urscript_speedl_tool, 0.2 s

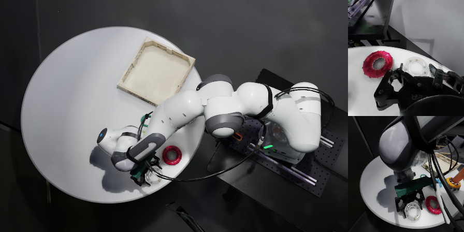R -84 1405 133, 58 71 -40, -56 0 -83, 85. Camera 1419, 0 96 29, 100 0 0

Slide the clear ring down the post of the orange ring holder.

speedl(in_tool([0.102, -0.034, -0.108, -0.02, 0.00, 0.03]), a=5)
rq_move(54)
